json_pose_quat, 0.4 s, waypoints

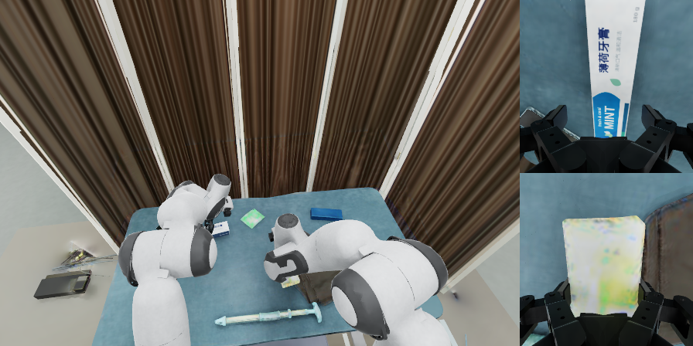R 425 -69 80, -1 -2 -100, 25 -97 2, 67. L 636 288 90, 1 36 -93, -96 -26 -11, 85. Camera -77 33 1138, 71 -1 -71, -3 -100 -1
{"right": {"position": [0.425, -0.069, 0.080], "rotation": [0.010, 0.992, 0.125, -0.005], "gripper": 0.067}, "left": {"position": [0.636, 0.288, 0.090], "rotation": [0.149, -0.787, 0.589, 0.107], "gripper": 0.085}}

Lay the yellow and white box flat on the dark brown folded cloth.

{"right": {"position": [0.423, -0.161, 0.087], "rotation": [0.000, 0.966, 0.260, -0.001], "gripper": 0.050}, "left": {"position": [0.636, 0.288, 0.089]}}
